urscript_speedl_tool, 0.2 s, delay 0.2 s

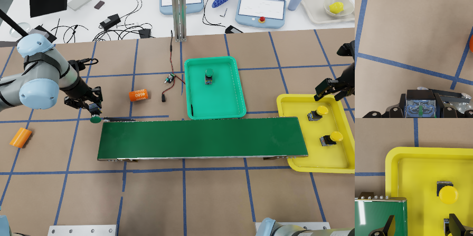R 484 612 340, -9 100 -1, 100 9 1, 71. L -369 663 357, 7 100 -5, 96 -6 28, 40. Camera 792, -5 91 41, 100 6 0

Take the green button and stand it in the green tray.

speedl(in_tool([0.002, -0.202, -0.080, 0.26, 0.01, 0.00]), a=5) # right
rq_move(50) # right
speedl(in_tool([-0.080, 0.127, -0.088, -0.17, -0.19, -0.48]), a=5) # left
rq_move(255) # left
